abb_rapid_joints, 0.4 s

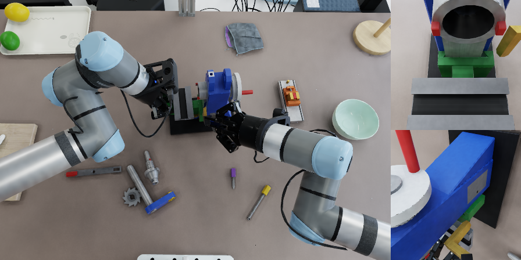R joints 26 -69 92 -18 87 151, 460 -65 161, 45 70 -56, -77 -3 -64, 14. L joints -39 -134 -73 -128 -122 11, 536 51 87, 4 -39 -92, -100 -9 0, 27. Camera 211 -16 774, 34 -2 -94, 0 -100 1
T_ROB_R: MoveAbsJ [25.8,-69.5,91.5,-17.6,87.3,151.0], vmax, fine, tool0;
T_ROB_R: g_MoveTo 14.1;
T_ROB_L: MoveAbsJ [-38.8,-134.0,-73.0,-128.0,-121.6,10.7], vmax, fine, tool0;
T_ROB_L: g_MoveTo 27.0;

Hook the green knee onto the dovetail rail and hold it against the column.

T_ROB_R: MoveAbsJ [26.9,-68.8,90.5,-17.2,88.2,151.2], vmax, fine, tool0;
T_ROB_R: g_MoveTo 0.3;
T_ROB_L: g_MoveTo 0.4;
